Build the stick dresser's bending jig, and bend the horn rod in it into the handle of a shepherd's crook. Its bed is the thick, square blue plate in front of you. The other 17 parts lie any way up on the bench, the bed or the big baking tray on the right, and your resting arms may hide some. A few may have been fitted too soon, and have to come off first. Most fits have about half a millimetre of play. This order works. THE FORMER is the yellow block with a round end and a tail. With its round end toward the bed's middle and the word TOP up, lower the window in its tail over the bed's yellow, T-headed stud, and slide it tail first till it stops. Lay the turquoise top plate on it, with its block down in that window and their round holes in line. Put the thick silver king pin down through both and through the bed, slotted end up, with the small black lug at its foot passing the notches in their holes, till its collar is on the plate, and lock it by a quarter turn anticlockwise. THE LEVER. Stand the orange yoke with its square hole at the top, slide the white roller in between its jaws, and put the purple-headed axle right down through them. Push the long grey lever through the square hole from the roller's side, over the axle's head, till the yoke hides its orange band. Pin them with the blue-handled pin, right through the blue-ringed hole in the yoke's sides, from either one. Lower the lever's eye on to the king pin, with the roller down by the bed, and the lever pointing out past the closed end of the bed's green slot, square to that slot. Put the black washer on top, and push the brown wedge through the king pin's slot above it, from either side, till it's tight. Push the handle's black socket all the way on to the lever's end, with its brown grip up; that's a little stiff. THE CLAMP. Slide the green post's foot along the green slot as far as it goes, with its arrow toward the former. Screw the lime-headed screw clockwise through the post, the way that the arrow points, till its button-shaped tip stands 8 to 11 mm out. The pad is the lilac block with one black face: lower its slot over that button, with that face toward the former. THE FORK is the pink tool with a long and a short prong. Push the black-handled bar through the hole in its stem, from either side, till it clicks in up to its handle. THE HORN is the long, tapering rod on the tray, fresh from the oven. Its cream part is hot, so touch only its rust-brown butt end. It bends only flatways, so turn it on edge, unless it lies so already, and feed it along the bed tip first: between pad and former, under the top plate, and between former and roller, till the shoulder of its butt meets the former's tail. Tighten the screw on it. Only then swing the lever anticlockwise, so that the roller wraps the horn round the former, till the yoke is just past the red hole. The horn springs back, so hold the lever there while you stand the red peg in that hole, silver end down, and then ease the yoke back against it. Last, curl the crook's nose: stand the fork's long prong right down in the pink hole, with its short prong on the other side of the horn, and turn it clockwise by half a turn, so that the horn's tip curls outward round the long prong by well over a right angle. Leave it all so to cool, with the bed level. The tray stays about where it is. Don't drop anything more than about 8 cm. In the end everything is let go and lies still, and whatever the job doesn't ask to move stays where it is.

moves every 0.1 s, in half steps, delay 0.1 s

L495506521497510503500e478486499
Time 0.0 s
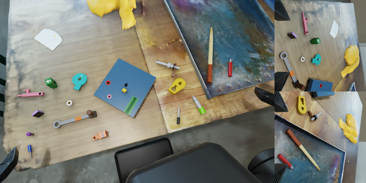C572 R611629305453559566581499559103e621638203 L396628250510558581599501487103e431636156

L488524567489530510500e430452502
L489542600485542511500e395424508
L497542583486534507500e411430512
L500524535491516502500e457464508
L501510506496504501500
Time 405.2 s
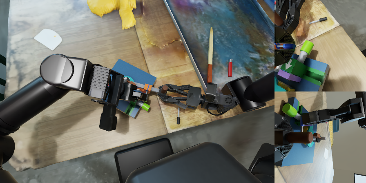C572 R523657301407526528528497596026e613573289 L509654292552585509417549525011e410597245

hold
L501500502
L501500504
L501500504
L501500504
L503500507
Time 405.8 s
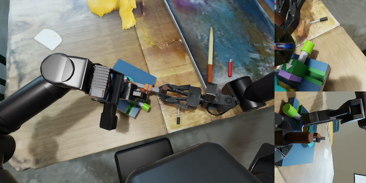C572 R523657301407526528528497596026e613573289 L509654293552585508417549525011e410597246

L503500507
L501500506
L501500504
L503500507
L503500507
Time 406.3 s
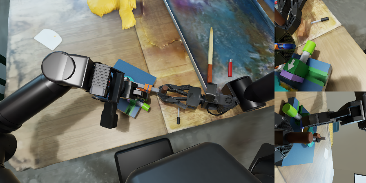C572 R523657301408526528528497596026e613573289 L510654294552585509417549525011e411597246

L501500504
L501500504
L501500504
L503500507
L503500507
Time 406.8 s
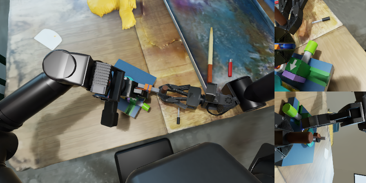C572 R523657301408526528528497596026e613573289 L510654295552585508417549525011e412597247

L503500507
L503500507
L501500504
L501500504
L503500507
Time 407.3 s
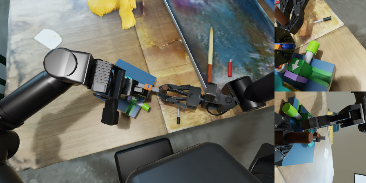C572 R523657301408526528528497596026e613573289 L510654296552585508417549525011e412597248

L503500507
L503500507
L503500505
L503500507
L500500500
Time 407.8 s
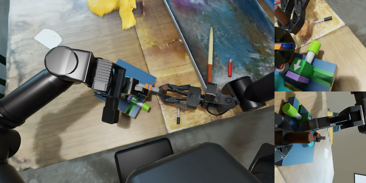C572 R523657301408526528528497596026e613573289 L510654297552585508417549526011e413596249

hold
hold
hold
hold
L500500502500500500516
L500500502500500500516
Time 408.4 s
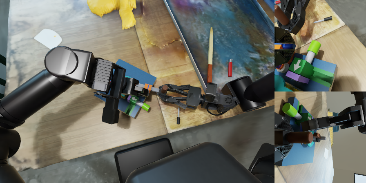C572 R523657301408526528528497596026e613573289 L511654297552585508417549526012e413596249

L500500500500500500514
L500500500500502500506
hold
hold
hold
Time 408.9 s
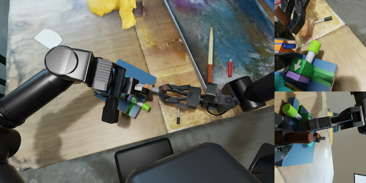C572 R523657301407526528528497596026e613573289 L510654297552585508417549526026e413596249

hold
L500492500
L500484500
L500474500
L500468500
L500464500
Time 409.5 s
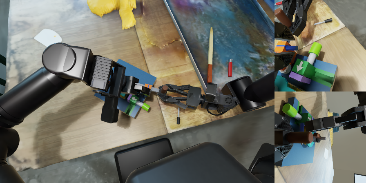C572 R523657301407526528528497596026e613573289 L511650297552585508417549526026e413594249

L500462500
L500476502
L499490504
hold
hold
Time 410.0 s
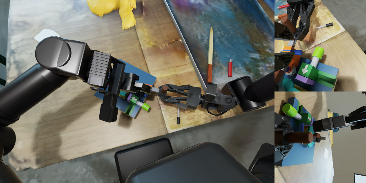C572 R523657301408526528528497596026e613573289 L511646297552585508417549526026e413592250

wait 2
R498500501
R496500501
R496500501
R496500501
R494500501
R494500501
R494500501
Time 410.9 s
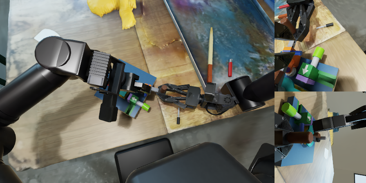C572 R522657301408526528528497596026e613573290 L511646297552585508417549526026e413592250

R500500500
hold
R502500500
hold
R500498500500500500520
R500498500500500500520
R500500500500500500518
R500500500500500500508
hold
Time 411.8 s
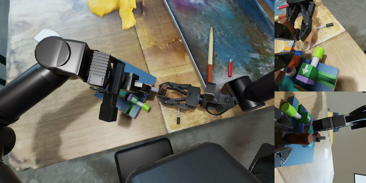C572 R522657301408526528528497596044e613573290 L511646297552585508417549526026e413592250

hold
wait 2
R502508499
R504514499
R504518499
R504518499
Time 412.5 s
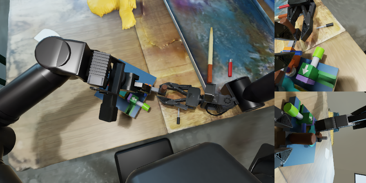C572 R523659301408527528528497596045e613575289 L511646297552585508417549526026e413592250

R504516499
R504514499
R502512499
R502510500
R500508500
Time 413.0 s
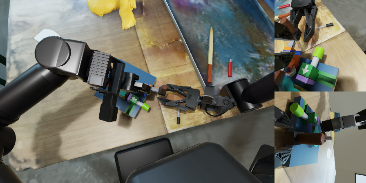C572 R524663301408527528528497596045e614579289 L511646297552585508417549526026e413592250

R500508500
R502508499
R502506500
R502504500
R500504500
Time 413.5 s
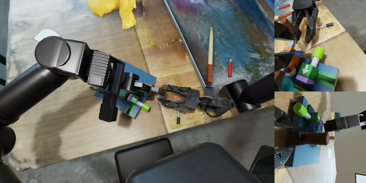C572 R524664301408527528528497596045e614581289 L511646297552585508417549526026e413592250

R500504500
R500504500
R500504500
R500504500
R502504500
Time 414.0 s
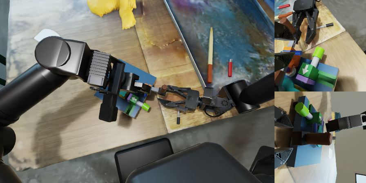C572 R525666301408527528528497596045e614582289 L511646297552585508417549526026e413592250

hold
R500504500
R500504500
hold
R500502498
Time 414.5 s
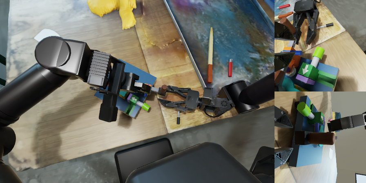C572 R525667301408527528528497596045e614583289 L511646297552585508417549526026e413592250

R500502498
hold
hold
hold
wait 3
L500500500500500500480
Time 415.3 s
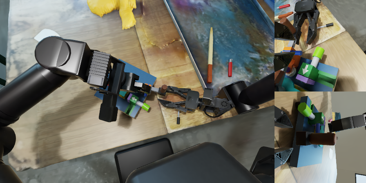C572 R525667300408526528528497596045e614584289 L511646297552585508417549526026e413592250

L500500500500500500480
L500500500500500500485
hold
hold
hold
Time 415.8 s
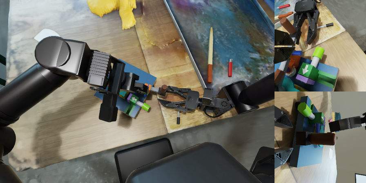C572 R525667300408526528528497596045e614584289 L511646297552585508417549526002e413592249

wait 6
L503500497499498498500e497504495
L508496494494492490500e489518485
L511492486489484479500e479538468
L508492481484476472500e469554450
L503492480479468466500e464562434
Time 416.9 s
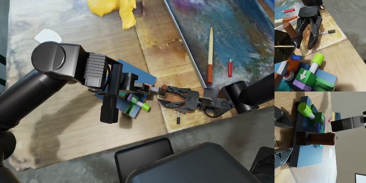C572 R525667300408526528528497596045e614584289 L513643296562578509422560514002e409598243

L492492480476462464500e461564419
L477496482471458465500e461560405
L463502483470456468500e463550395
L451512482471454475500e466538389
L444520477470456481500e469522388
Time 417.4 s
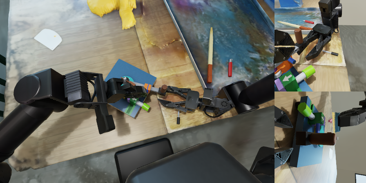C572 R525667300408526528528497596045e614584289 L507640294577560521445579473002e401609222

L443528472471460485500e473506395
L445532471474464490500e479494407
L451532470476470496500e482484420
L460530470480476499500e486480437
L471524475485482501500e491482453
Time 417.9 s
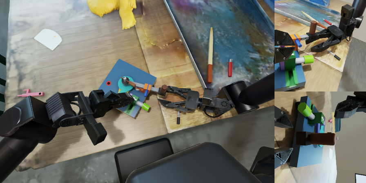C572 R525667300408526528528497596045e614584289 L494645288574560531464574443002e395609202

L484518482492490500500e494488472
L494510488e499494487
L499504496
hold
hold
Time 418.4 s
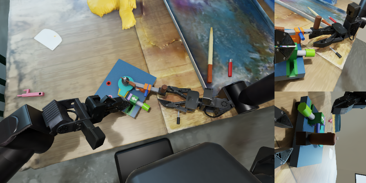C572 R525667300408526528528497596045e614584289 L492647286572561532466572439002e394607197

hold
L500522500e500500502
L500560500500500502500e500500508
L499572498e500498508
L499540498e499498504
L496510501
L498500501
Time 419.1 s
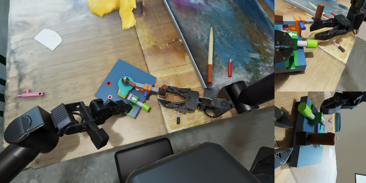C572 R525667300408526528528497596045e614584289 L493657286572562532466572439002e394608199

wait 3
L500506502
L501510502
L503512503
L504510501
L502510500
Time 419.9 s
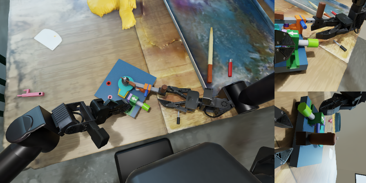C572 R525667300408526528528497596045e614584289 L493659286572562532466572439002e395608199

L502510500
L504508501
L504508501
L502508500
L502506500
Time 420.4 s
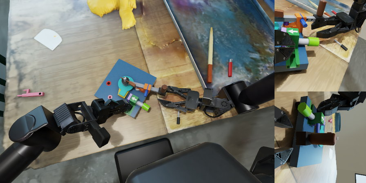C572 R525667300408526528528497596045e614584289 L493661287572562532466572439002e395610199

L502504499
L502506499
L502506500
L504506501
L504506501
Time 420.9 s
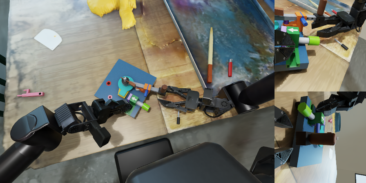C572 R525667300408526528528497596045e614584289 L493662287572562532466572439002e395610200

L502506500
L502506500
L502506499
L502506499
L502506500
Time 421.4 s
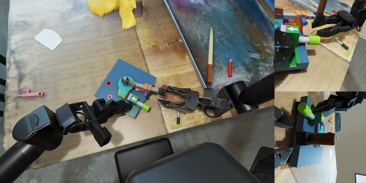C572 R525667300408526528528497596045e614584289 L493663287572562532466572439002e396611200

L502504500
hold
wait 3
L501502502
L503500505
L503500505
